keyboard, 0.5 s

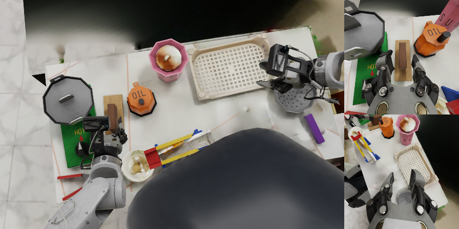R 240 801 282, -73 67 18, 24 0 97, 43. L -188 942 182, -8 50 86, 100 1 8, 48. Camera 1011, 0 98 21, 100 0 0

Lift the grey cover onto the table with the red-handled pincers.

L> a29 r11 s57 k4 e15 j4 z16
